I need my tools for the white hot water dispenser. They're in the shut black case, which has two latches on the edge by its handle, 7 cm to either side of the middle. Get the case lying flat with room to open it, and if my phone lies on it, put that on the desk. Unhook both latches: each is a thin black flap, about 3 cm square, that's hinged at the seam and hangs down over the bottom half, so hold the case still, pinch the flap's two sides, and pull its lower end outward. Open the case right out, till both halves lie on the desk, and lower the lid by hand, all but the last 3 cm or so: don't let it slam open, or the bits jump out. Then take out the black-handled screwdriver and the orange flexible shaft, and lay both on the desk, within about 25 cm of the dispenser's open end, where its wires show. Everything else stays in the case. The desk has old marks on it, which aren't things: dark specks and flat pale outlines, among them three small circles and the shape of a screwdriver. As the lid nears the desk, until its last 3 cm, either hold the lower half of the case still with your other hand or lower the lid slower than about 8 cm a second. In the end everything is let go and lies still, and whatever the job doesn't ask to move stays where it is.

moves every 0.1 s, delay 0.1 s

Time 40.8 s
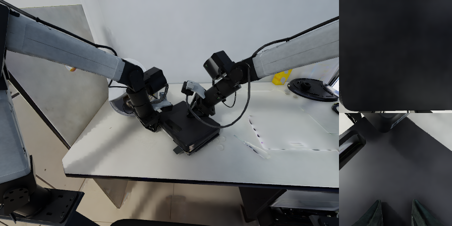C540 R515585352437576516521498598039 L481599347513598513560503420024

R509483485492500493527
R507483485493499494506
R509470484497500499500
R511456485501501504500
R514444483504502507500
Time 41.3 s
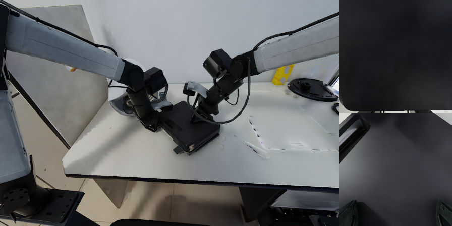C540 R519585348444582510523504597074 L481599347513598513560503420024

R517444476511499507500
R519452470517497505500
R514467475516497503500
R511473479521495503500
R507475479525493503500
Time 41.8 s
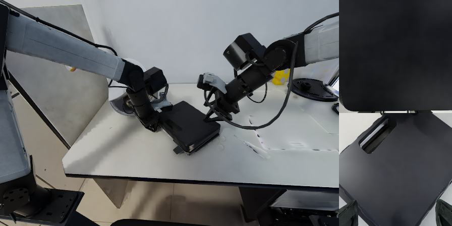C540 R527573338442580518522494597074 L481599347513598513560503420024

R508479475529492502500 L501491499
R506475477532492503500 L501483500
R500478484534492503500 L502475501
R497482489534493503500 L504468503
R493488493534494503500 L506464504
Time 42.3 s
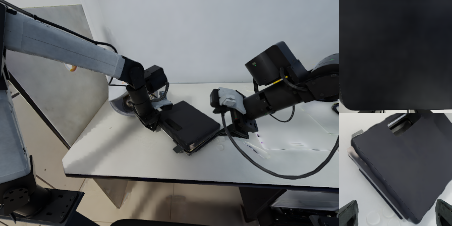C540 R533574324442574533511467594074 L481597346511599511561503421024

R491490495534494503500 L508462505
R488488498534496503500 L509463507502500497490
R487484502532497505500 L510466507502500497490
R486480505529498506500 L510470507503500496490
R489474509522500508500 L509479506503500496490
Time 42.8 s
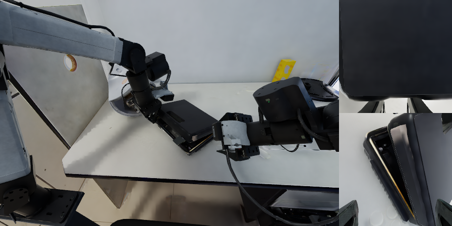C540 R533583317442565549499440580074 L482587347509599510561503421024

R488474510519501507500 L507486505502500497490
R488478509516501507500 L506489505502500497490
R488485506515500505500 L506489505502500497490
R489490504514500504500 L506490505503500496490
R489489504514500504500 L506490505503500496490
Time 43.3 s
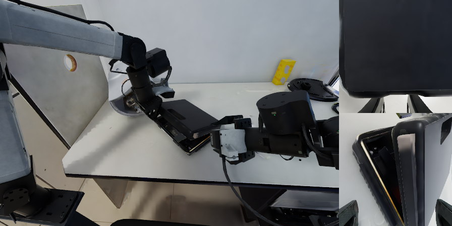C540 R531583318441556559499427569074 L482585347509599510561503421024

R489487504514500505500 L506490505503500496490
R490483505511500506500 L506490504503500496490
R491481505509500506500 L506491504503500496490
R492479505507500506500 L505493503502500497490
R493481503505500506500 L504493503502500497490
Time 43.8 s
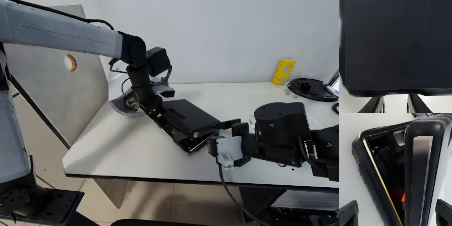C540 R530585318442551563498421562074 L483584348509599510561503421024

R493483502504500506500 L504494503502500497490
R493484501504500506500 L504494503502500497490
R494485501503499505500 L503495502
R496488501502500504500 L503497502
R498491501502500503500 L502499501
